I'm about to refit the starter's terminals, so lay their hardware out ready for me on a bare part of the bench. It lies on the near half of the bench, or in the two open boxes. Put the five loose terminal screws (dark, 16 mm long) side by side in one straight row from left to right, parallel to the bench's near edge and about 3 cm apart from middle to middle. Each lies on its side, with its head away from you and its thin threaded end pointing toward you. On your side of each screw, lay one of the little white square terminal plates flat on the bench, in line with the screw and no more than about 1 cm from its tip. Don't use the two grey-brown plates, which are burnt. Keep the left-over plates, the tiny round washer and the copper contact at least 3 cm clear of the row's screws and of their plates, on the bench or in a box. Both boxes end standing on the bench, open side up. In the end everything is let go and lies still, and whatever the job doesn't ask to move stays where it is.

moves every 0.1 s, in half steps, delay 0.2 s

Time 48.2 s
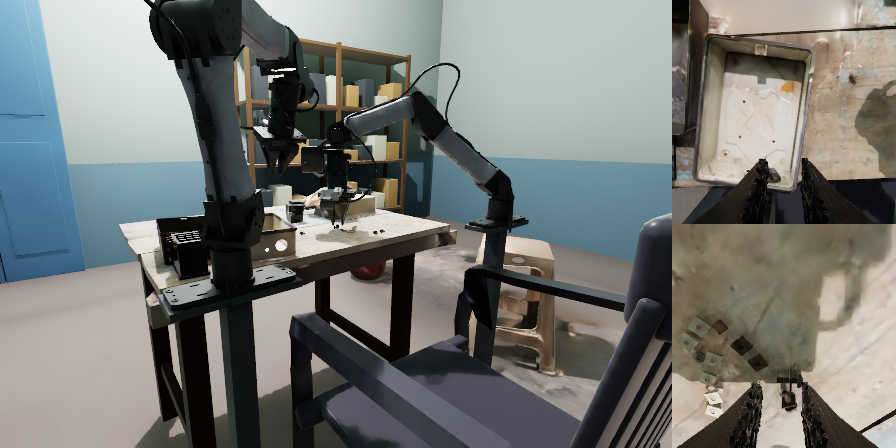C513 R506563496506600499402506521026 L472519451480592533584499554022

R492512502501504504500
R494512502501504504500
R496508501
R496504501
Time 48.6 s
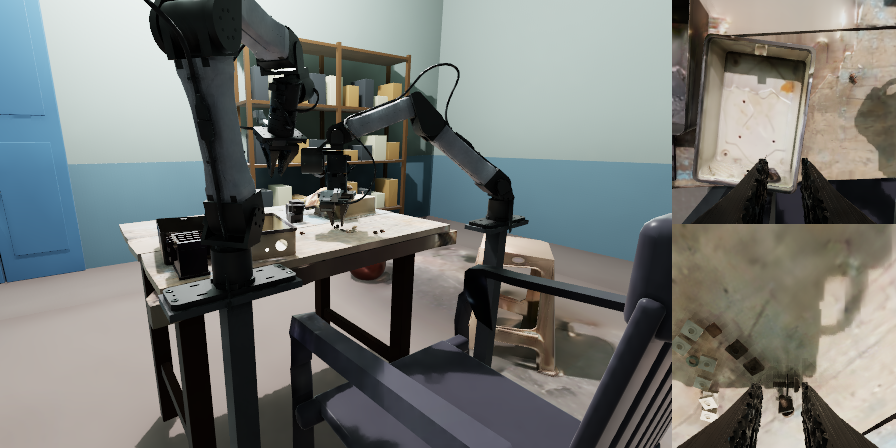C513 R505565496505600499402505521026 L472519451480592533584499554022

R496498501
hold
hold
hold
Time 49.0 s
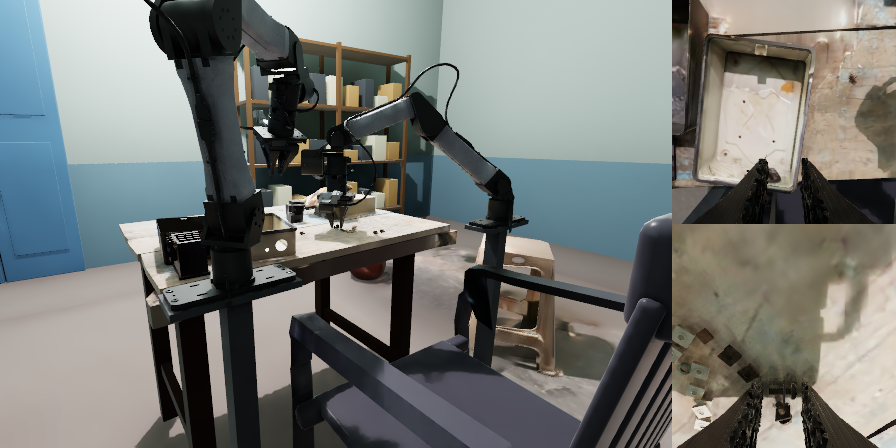C513 R504566496504600499403505523026 L472519451480592533584499554022

R501498502500500500474
R501498502500500500474
R501498502500500500486
R501498502500500500486
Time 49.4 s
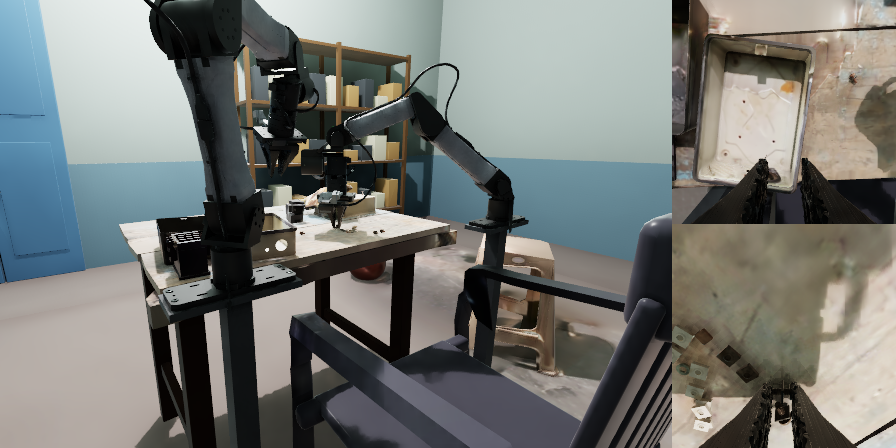C513 R504566496504600499403505523014 L472519451480592533584499554022

R501498502500500500486
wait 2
R500484500
R500470500
R500444500
R502420499
R520422485500514500490
R543434472501528496490
R562448457500542494490
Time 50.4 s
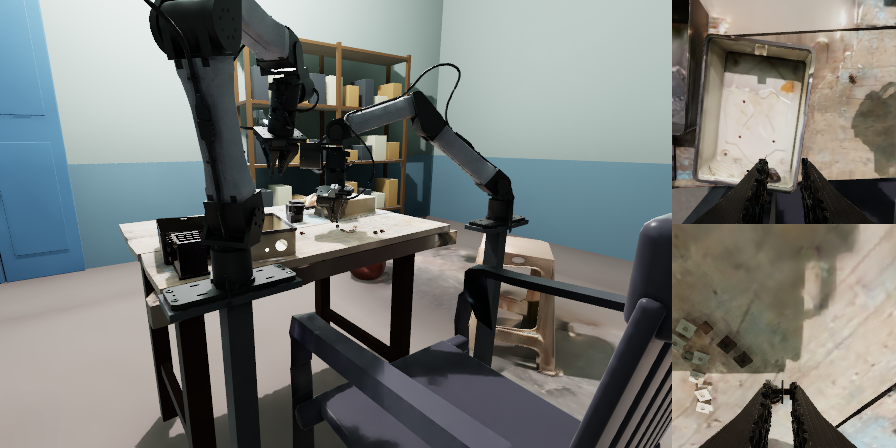C513 R502560496502600499403502524014 L472519451480592533584499554022

R565448448499548498490
R563450440501552502490
R555454441500554506490
R541456443501556510490
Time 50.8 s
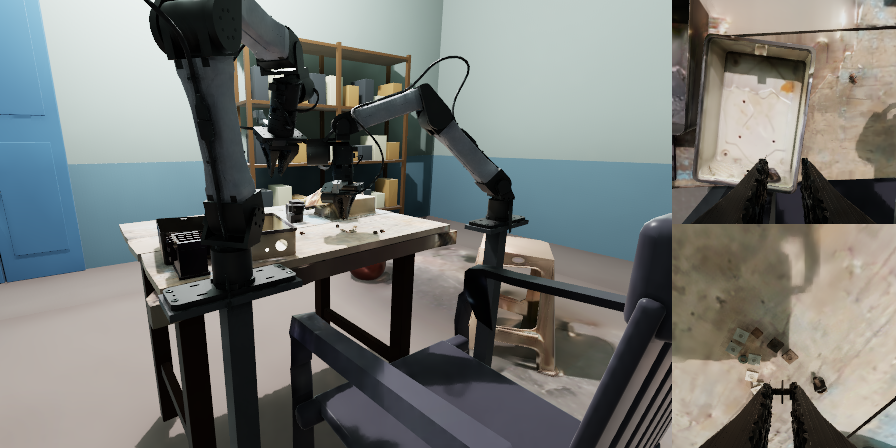C513 R512558491508600498409508541014 L472519451480592533584499554022

R535460445499558511490
R519464460500544513490
R516468464500540513490
R514468466500536513490
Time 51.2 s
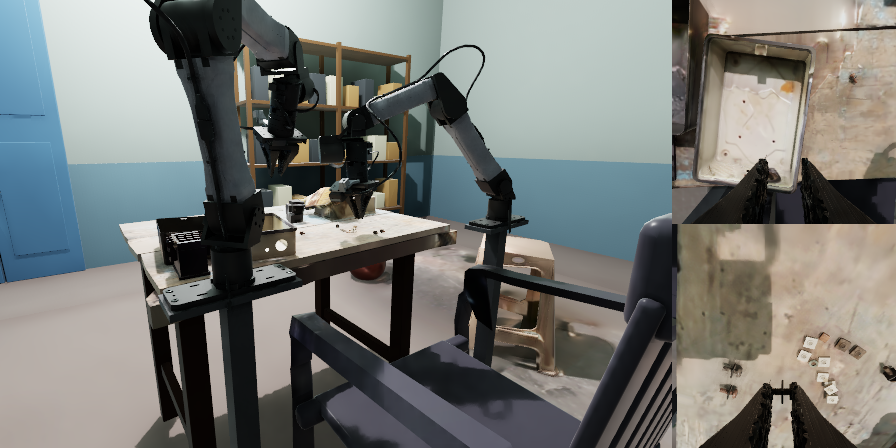C513 R522555482509600498424508565014 L472519451480592533584499554022

R518470465499534511490
R511468469497526511490
R504476478497518511490
R498484486497512511490
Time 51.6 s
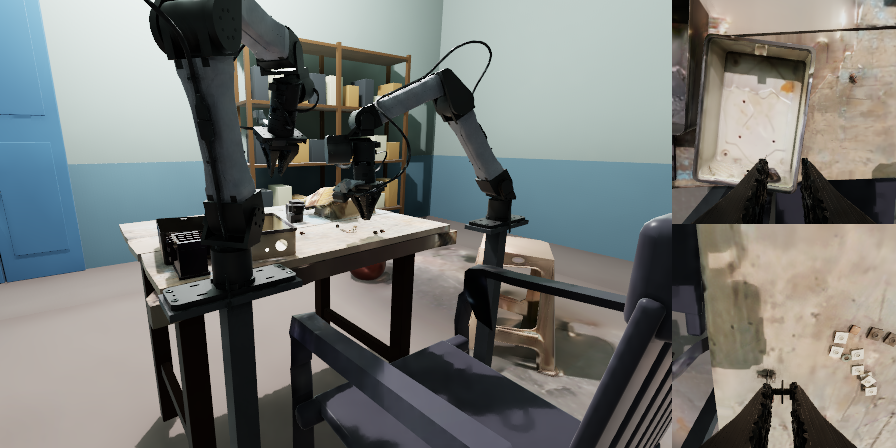C513 R525555478508600498435507576014 L472519451480592533584499554022

R496488487497508511490
R496488487497504511490
R493488485497502511490
R493488483497502511490
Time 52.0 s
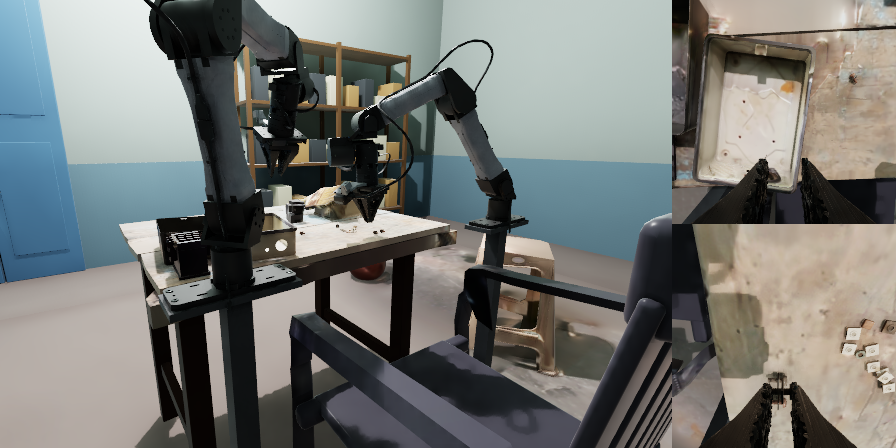C513 R526557478508600498439506579014 L472519451480592533584499554022

R491486486497502511490
R491482486497500511490
R492478488497500511490
R492476488497498509490
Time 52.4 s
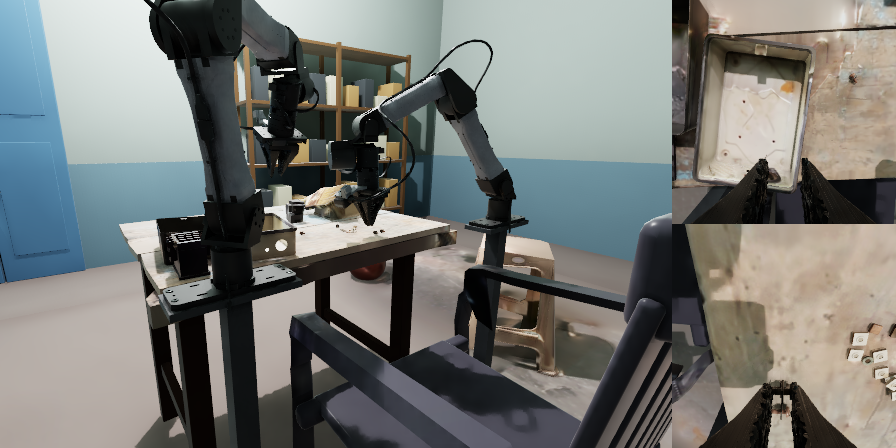C513 R526559477507600498441506580014 L472519451480592533584499554022

R494474487497498509490
R494474487497498509490
R494476489497498509490
R496482493498500507490
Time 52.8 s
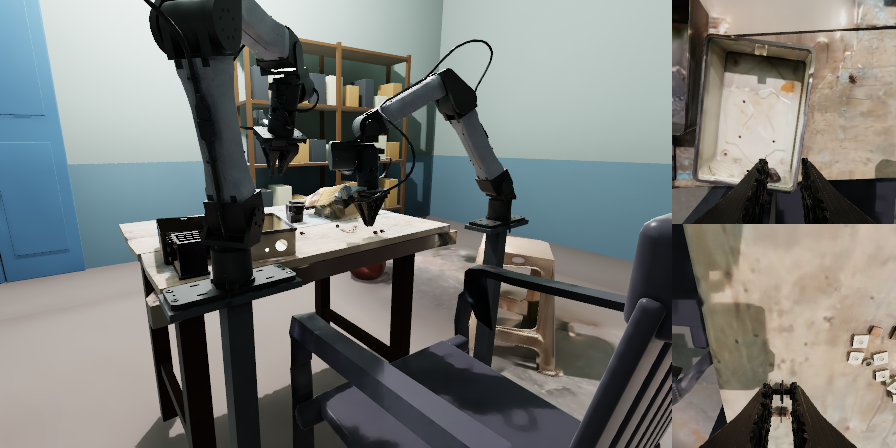C513 R526559477506600498441506580014 L472519451480592533584499554022

R499492496
hold
R502504499
hold
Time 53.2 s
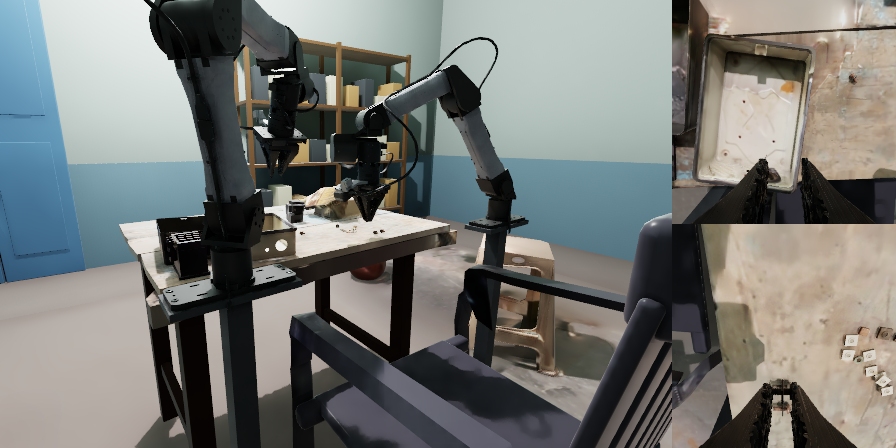C513 R525556476502600497440504580014 L472519451480592533584499554022

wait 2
R500512500
R500522500
R500532500
R498534501
R496528499
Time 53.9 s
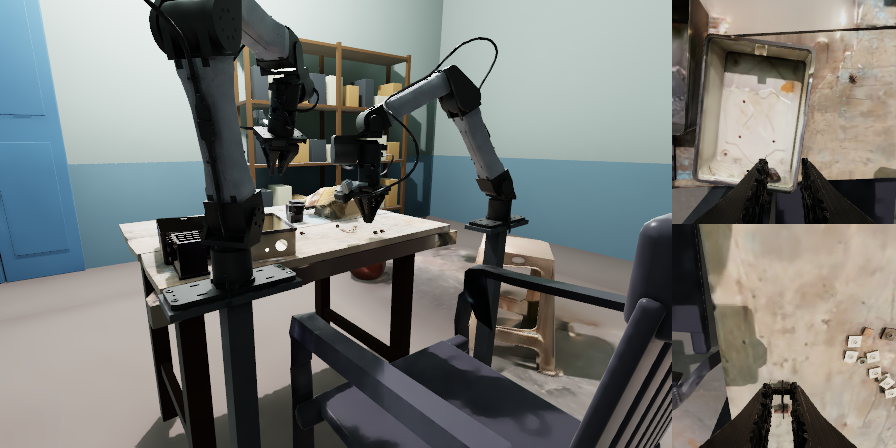C513 R526557476502600497440504580014 L472519451480592533584499554022

R496530499
R498532501
R503538501
R503534501
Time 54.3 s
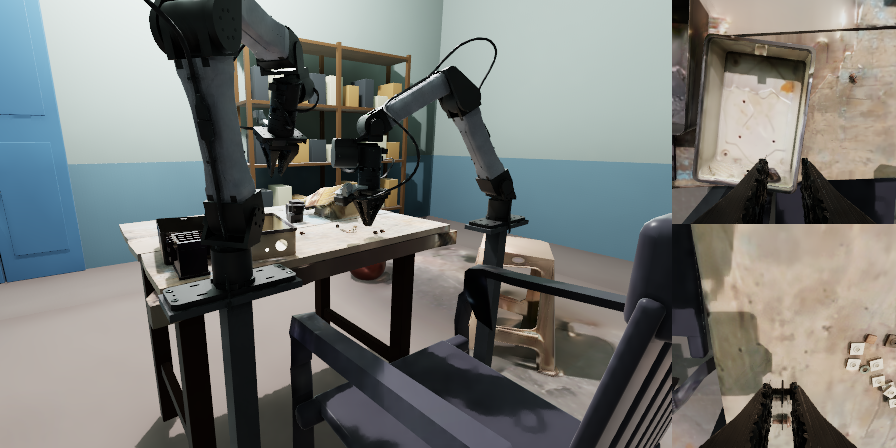C513 R525559476501600497440503580014 L472519451480592533584499554022

R500536500
R500538500
R503538501500498494490
R505538503501498491490
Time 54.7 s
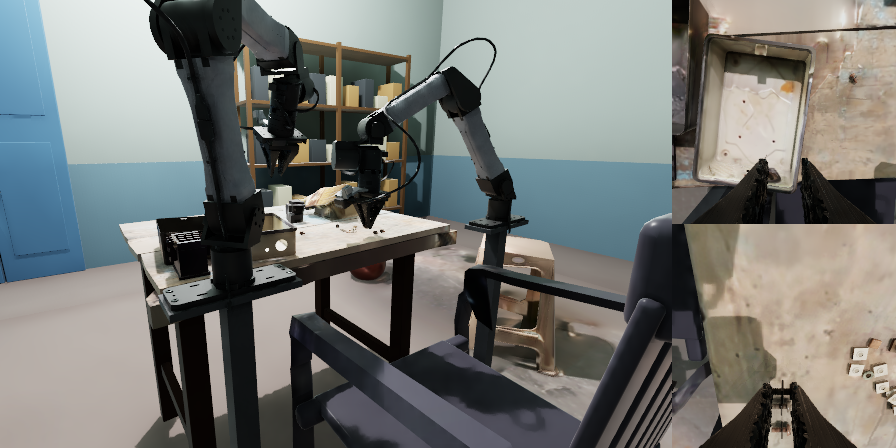C513 R525561476500600496440503580014 L472519451480592533584499554022

R505534503501498491490
R505530503501498491490
R504528501500498494490
R504526501500498494490
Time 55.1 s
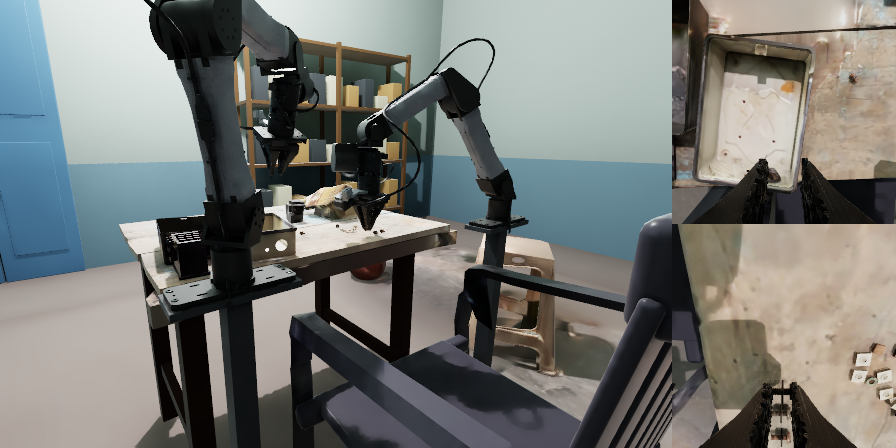C513 R525562476500600496440503580014 L472519451480592533584499554022

R503522501
R503514501
R501506502
hold
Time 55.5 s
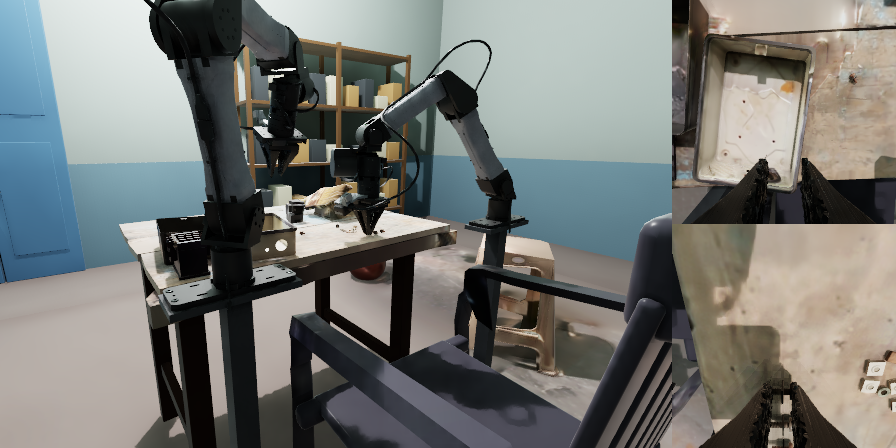C513 R526565476503600497440504580014 L472519451480592533584499554022

hold
hold
R500496500500500500514
R500496500500500500513
R500484500500500500511
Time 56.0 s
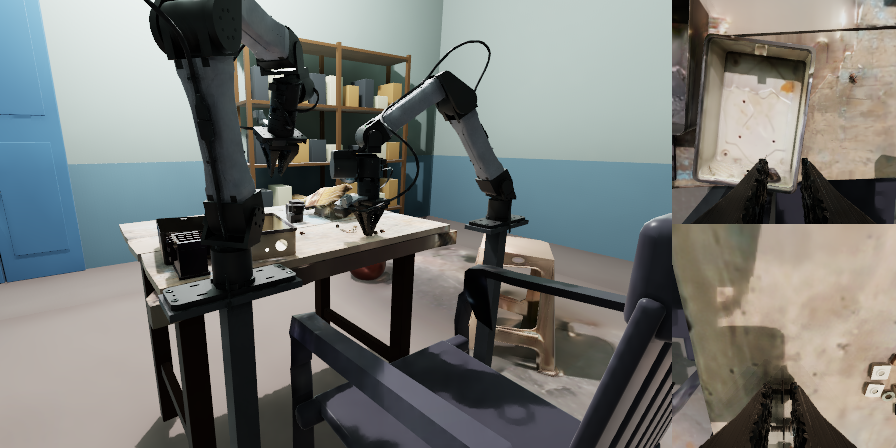C513 R526566476503600497440505580015 L472519451480592533584499554022

R500472500
R500448500
R498424501
R491418511500488500500
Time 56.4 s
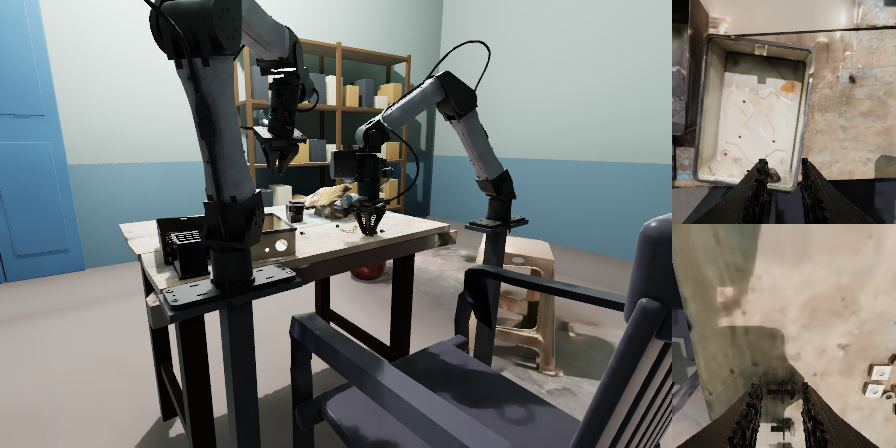C513 R526565475503600497440505580026 L472519451480592533584499554022

R488422523502474499500
R488440535502462499500
R487458544503456497500
R486472548503450497500
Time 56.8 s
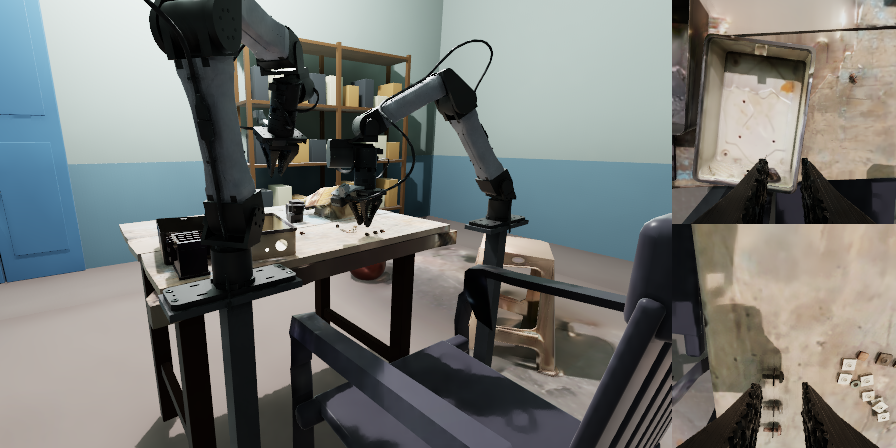C513 R521557476501600496432504574026 L472519451480592533584499554022

R483480545503448495500
R483490545505446494500
R483494545504444492500
R483492545504444492500
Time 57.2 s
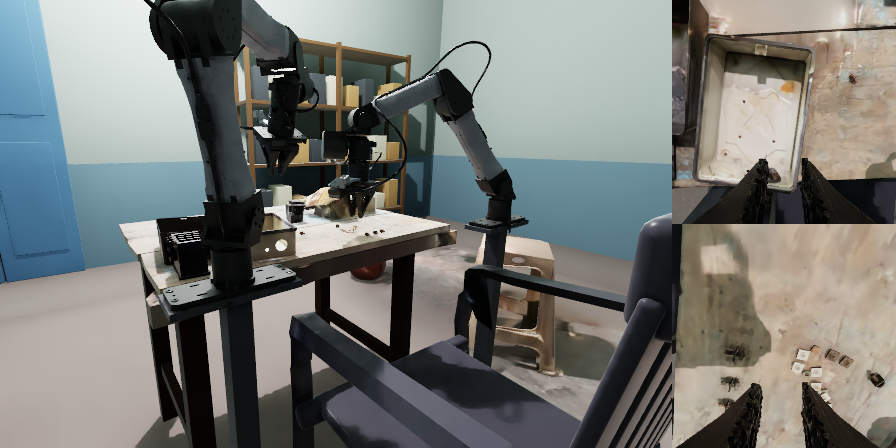C513 R517555482500600496419502559026 L472519451480592533584499554022

R481490546505444494500
R483490545505444494500
R487490544505444494500
R485490545504444492500
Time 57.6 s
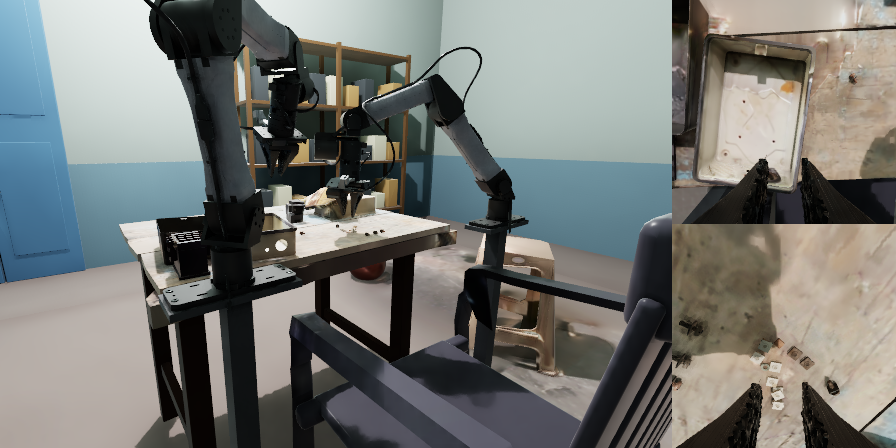C513 R511555489501600498406502533026 L472519451480592533584499554022

R487492544504444492500
R489498543504448492500
R497502539505454490500
R500504534503460491500
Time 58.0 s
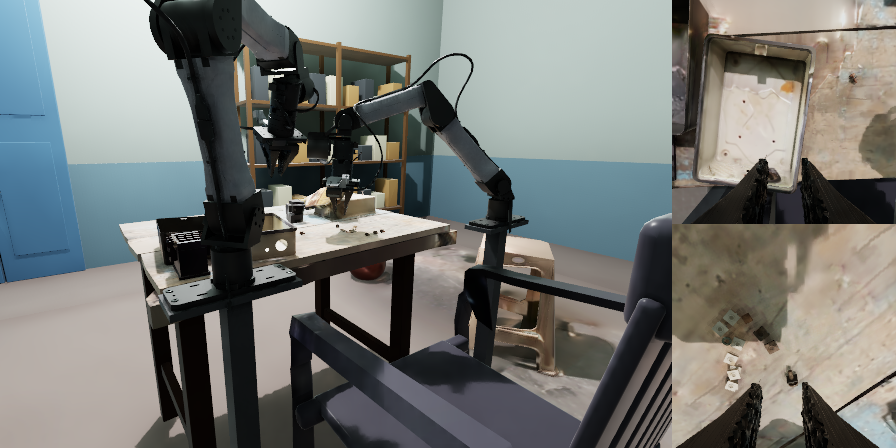C513 R506555495500600499401500510026 L472519451480592533584499554022

R505500523503472491500
R512502517504482492500
R512504513504488492500
R512508513504492492500
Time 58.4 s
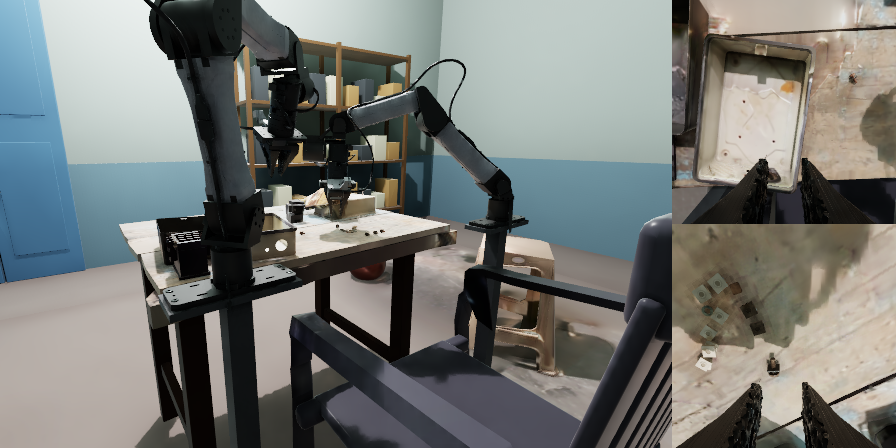C513 R504557499501600499400501491026 L472519451480592533584499554022

R512514513504494492500
R511518515504494492500
R509518516502496493500
R509516516503498495500
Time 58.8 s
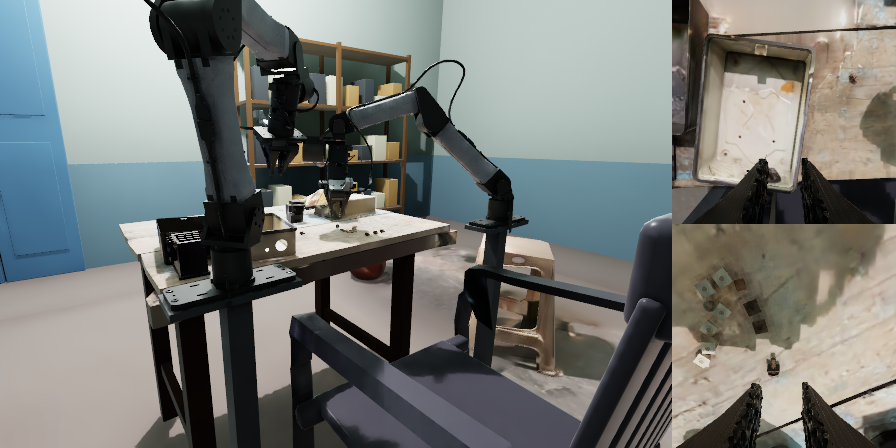C513 R504558499502600500401502487026 L472519451480592533584499554022

R509512514
R508510512
R507506510
R507504510
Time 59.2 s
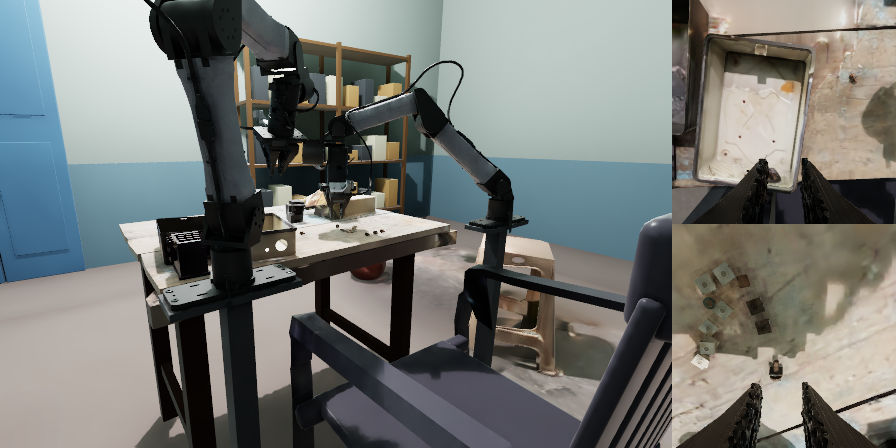C513 R504559500503600500401503485026 L472519451480592533584499554022

R507504510
R505502509
R504502507
R505502503
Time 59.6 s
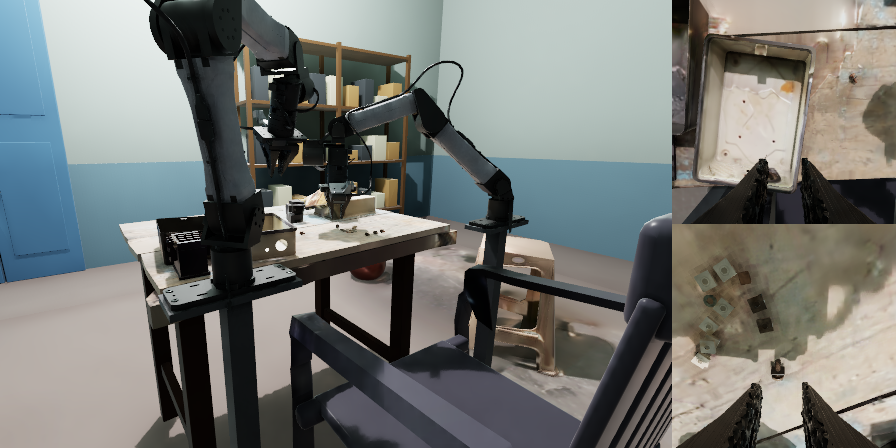C513 R504560500503600500401503486026 L472519451480592533584499554022

R505502503
R504500501
hold
hold
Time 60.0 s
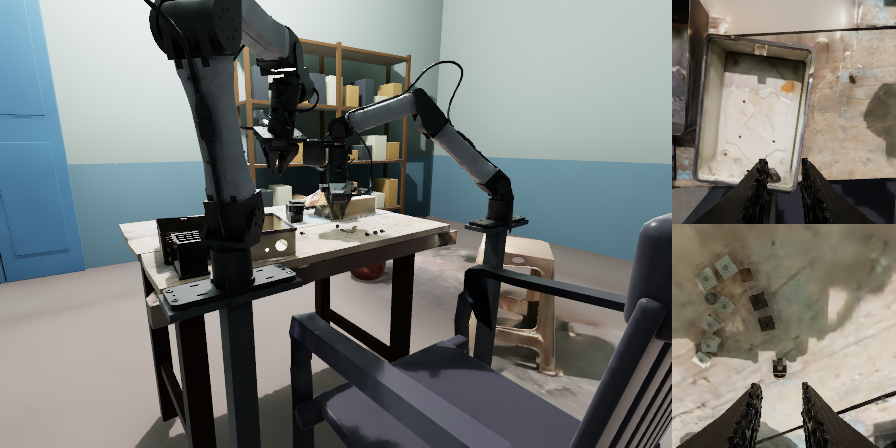C513 R505560501503600500401503486026 L472519451480592533584499554022

R502508499
R502516499
R502516499
R497516499
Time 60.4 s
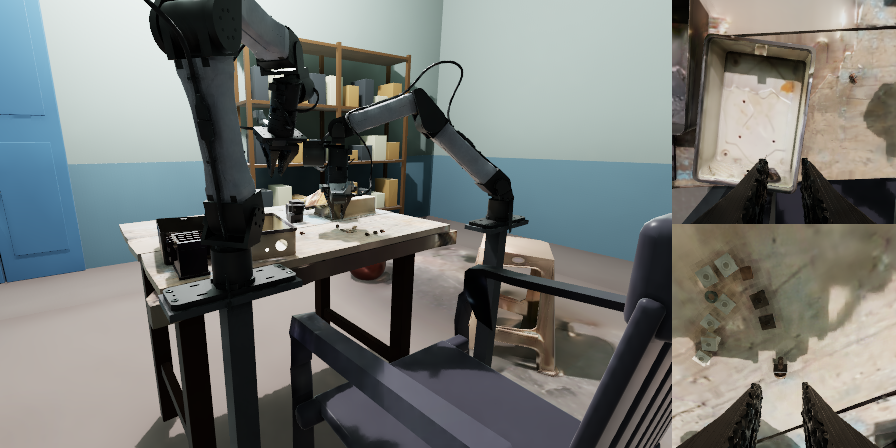C513 R505560501504600500401504486026 L472519451480592533584499554022

R493518498
R491520499
R491520497
R486520496
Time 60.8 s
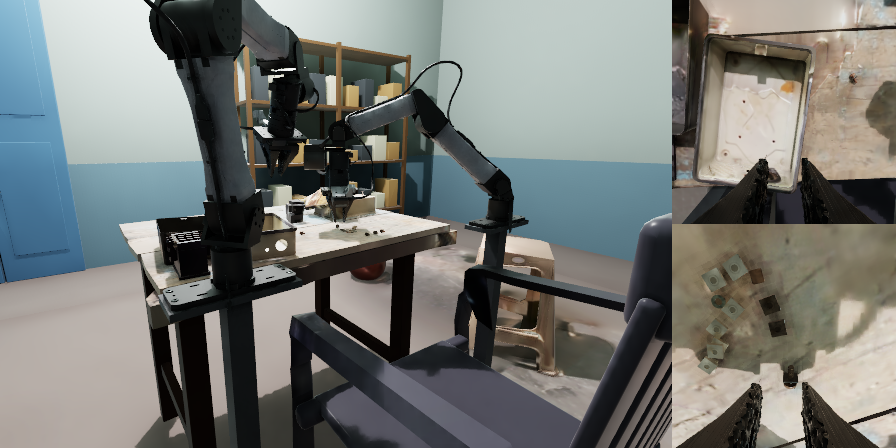C513 R507563501506600500401506486026 L472519451480592533584499554022

R489516497
R489512497
R491508497
R489504497
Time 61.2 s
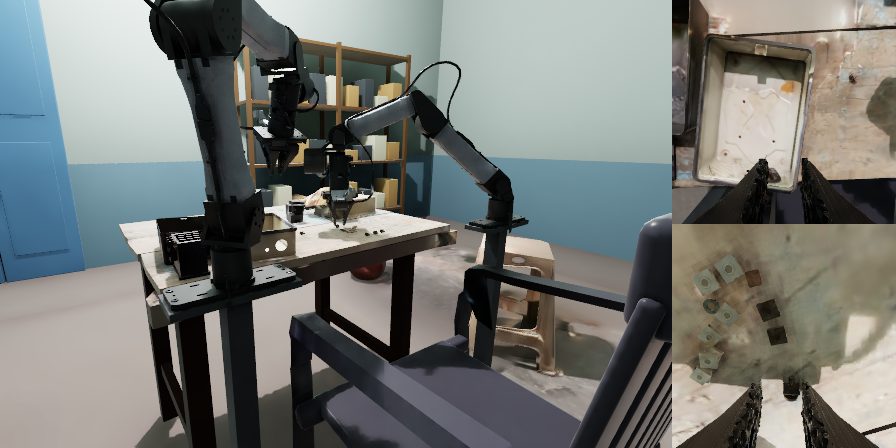C513 R507565501506600500401506486026 L472519451480592533584499554022

R491504497
R491504497
R492504496
R495502497
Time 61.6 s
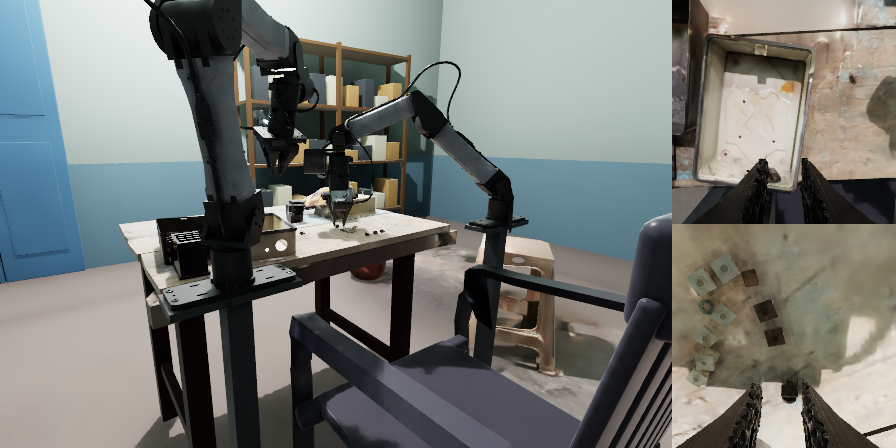C513 R506565501505600500401505486026 L472519451480592533584499554022

R497502497
R499500498
hold
hold
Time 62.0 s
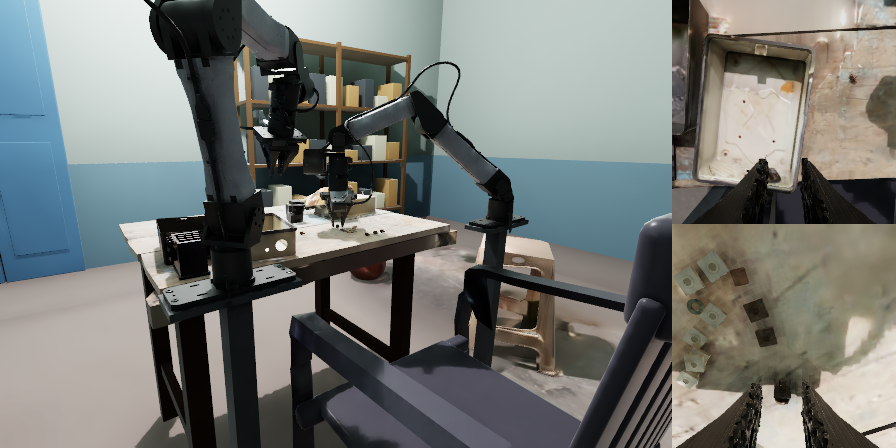C513 R505566501504600500401504486026 L472519451480592533584499554022

hold
R502500499502502499474
R500500500502500499473
R501500502502500499490
R500500500500502500492
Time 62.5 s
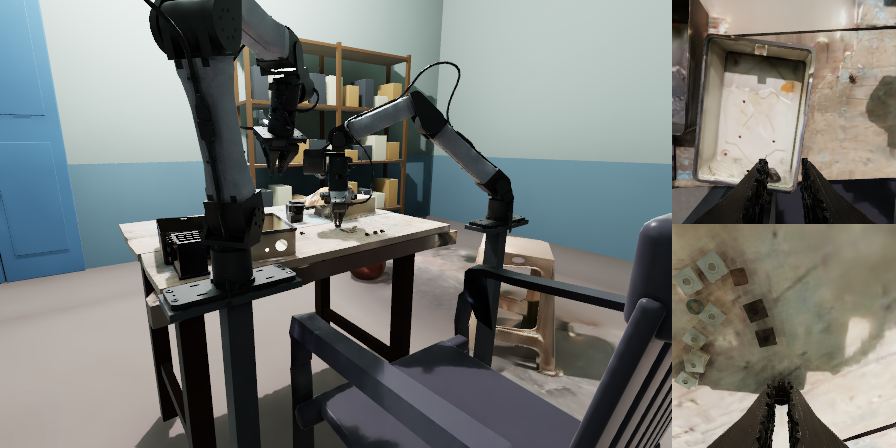C513 R505566501504600501401504486009 L472519451480592533584499554022

R500500500500502500492
R500500500500502500492
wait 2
R500486500
R500474500
R500450500
R499428498
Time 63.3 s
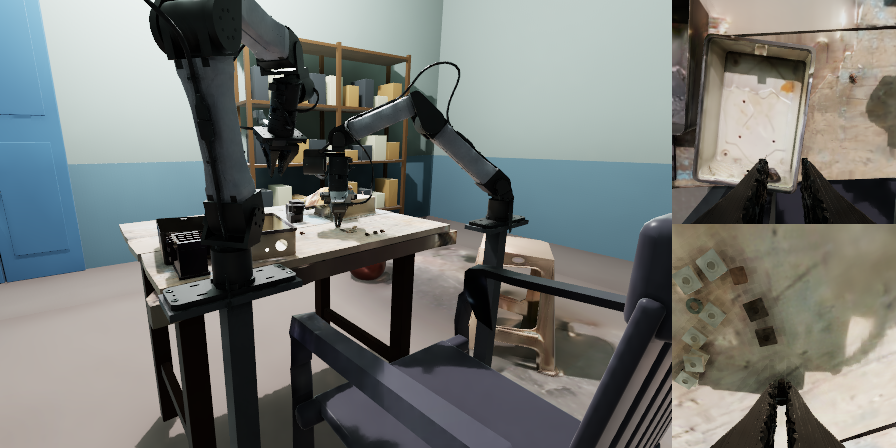C513 R505566501504600501401504486008 L472519451480592533584499554022

R511420476500488500492
R531426452501476497492
R549442428501462496492
R555442414499454498492
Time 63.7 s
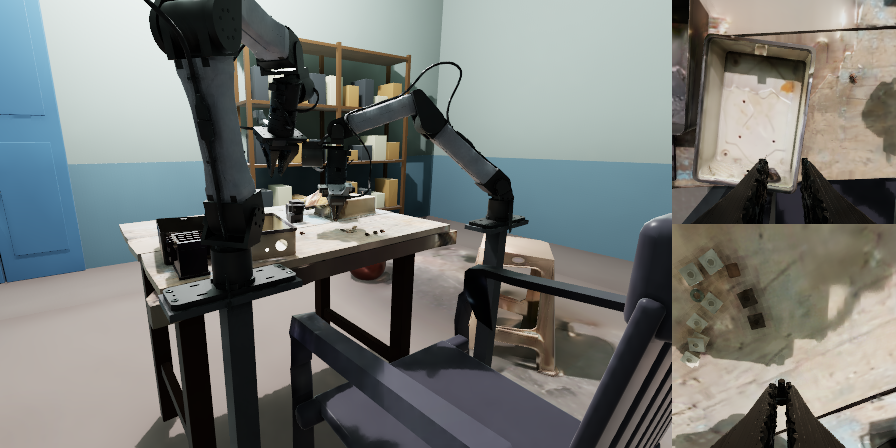C513 R504561500504600502401504485008 L472519451480592533584499554022

R543442436498462501492
R536444440497460505492
R533450439497458505492
R530454449497464505492
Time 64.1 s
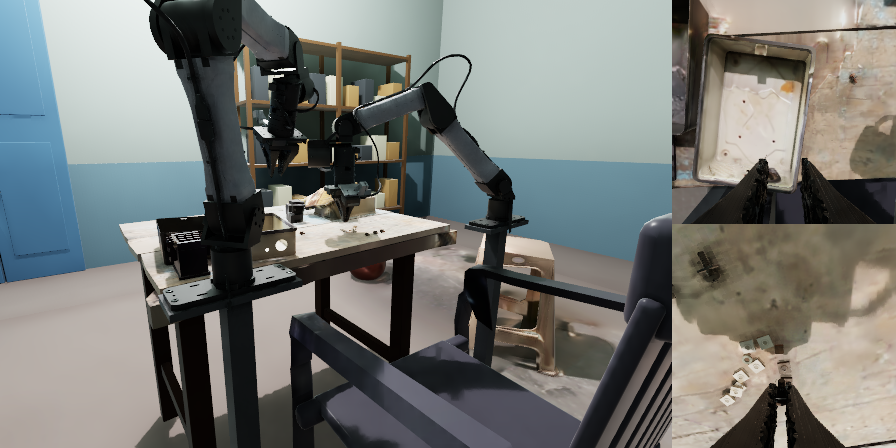C513 R511559488507600503405507468008 L472519451480592533584499554022

R522454445497464509492
R517456448497466509492
R515458453495468510492
R508458458495472512492
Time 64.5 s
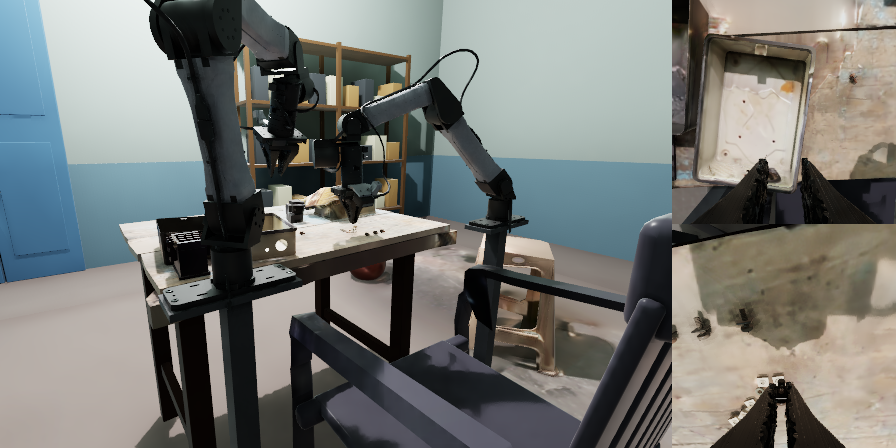C513 R516558481509600504412510454008 L472519451480592533584499554022

R505458469495478512492
R500464479495484512492
R496470487495488512492
R494474489495490512492
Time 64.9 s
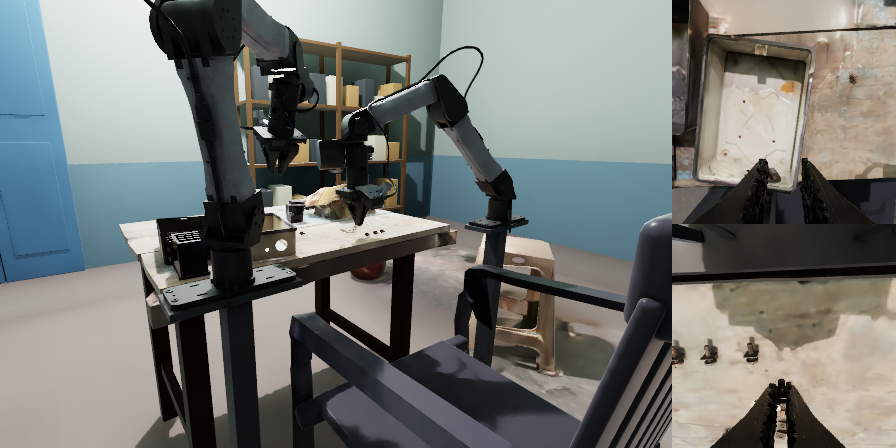C513 R519558475509599505417510445008 L472519451480592533584499554022

R494476489495490512492
R492476488495490512492
R491476486495490512492
R489472487495490512492
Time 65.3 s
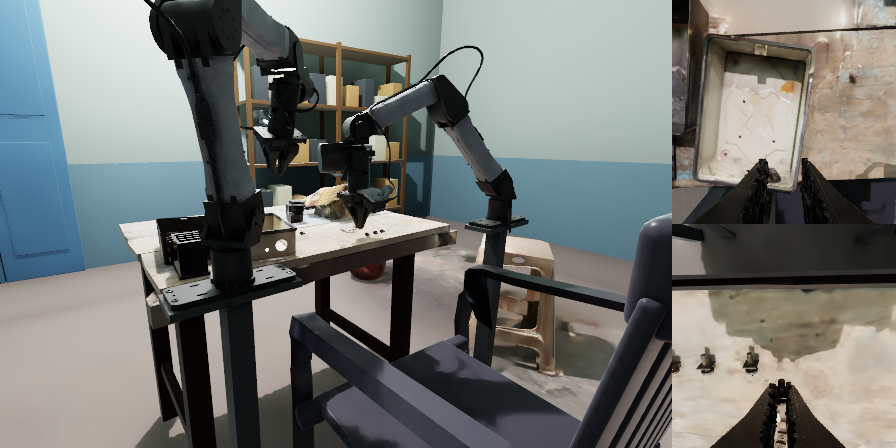C513 R520561475509599505418510444008 L472519451480592533584499554022

R492470488495490510492
R493468490495490510492
R493466492495492510492
R495466491495492510492
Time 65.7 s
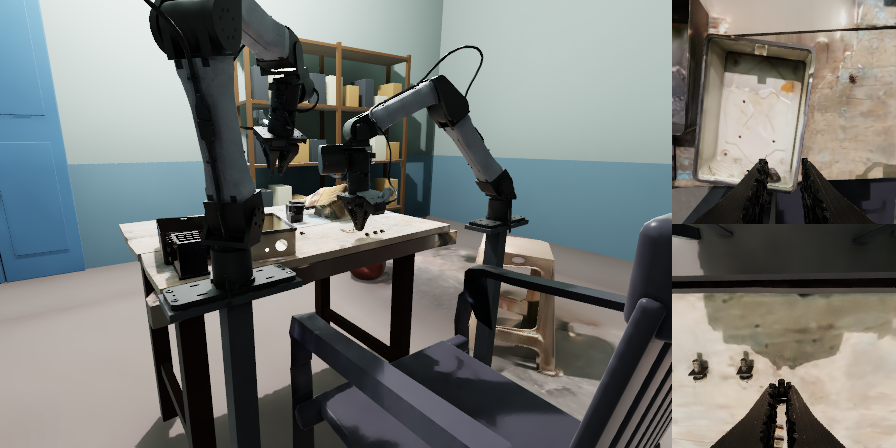C513 R519562474508600505418509443008 L472519451480592533584499554022

R495464491495492510492
R495466491496494508492
R495474491495496506492
R498488494
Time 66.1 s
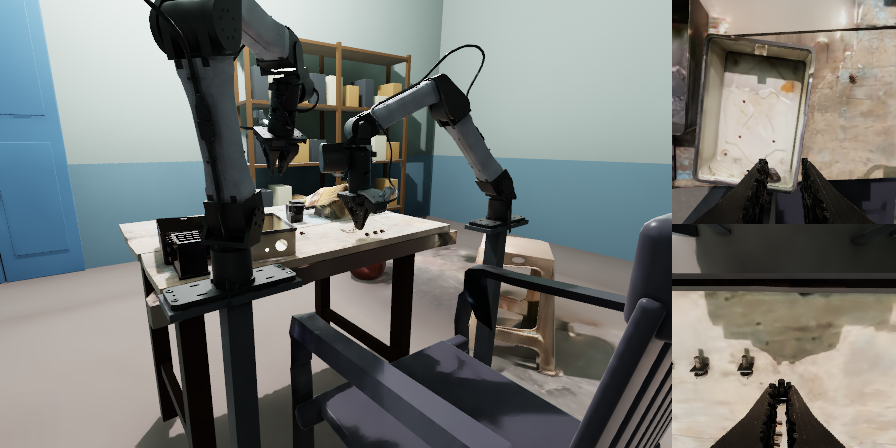C513 R519559474505600504419506441008 L472519451480592533584499554022

R499496496
hold
hold
hold
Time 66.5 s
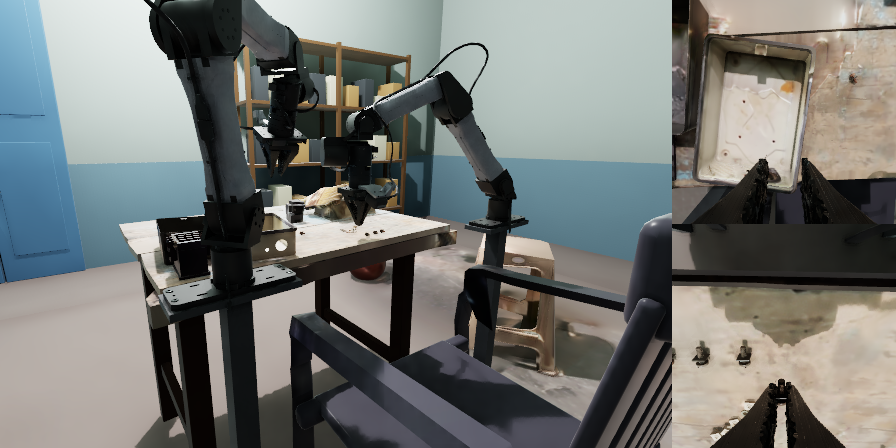C513 R519558474503600504420505440008 L472519451480592533584499554022

hold
hold
hold
hold
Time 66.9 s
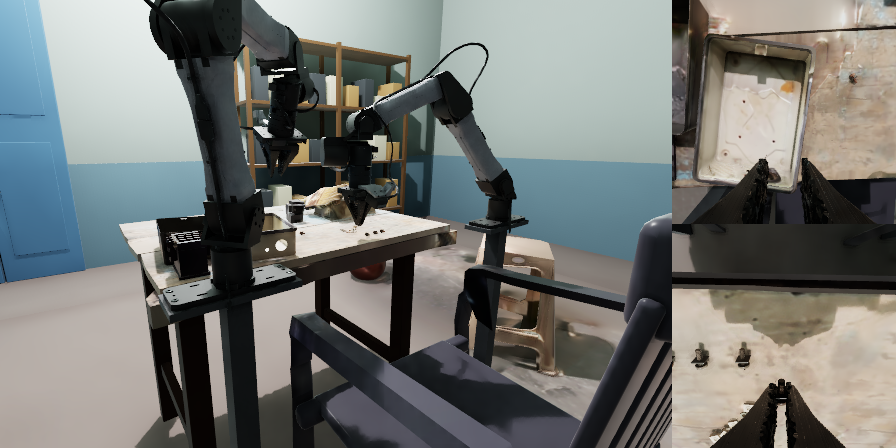C513 R518558473503600503420505440008 L472519451480592533584499554022

hold
R503502503
R503502503
R503510503
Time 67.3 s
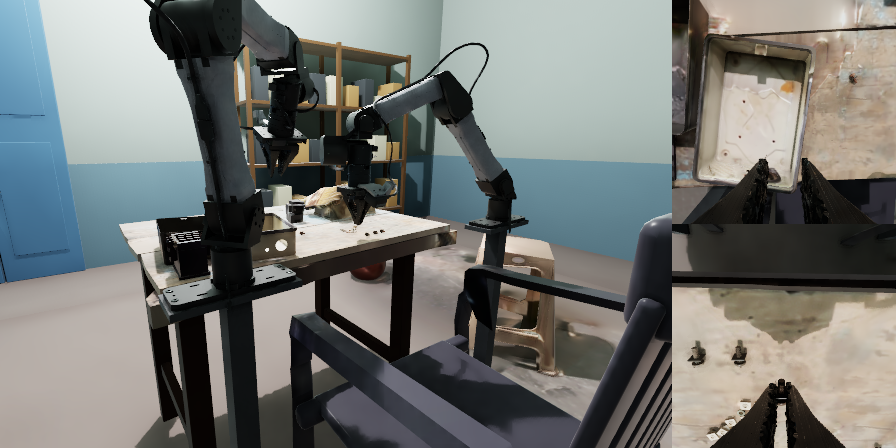C513 R518557473503600503420504440008 L472519451480592533584499554022

R503520501
R503528501
R503534501
R503534501
R503540501
R503544501
R503548501
R503550503
R503554503
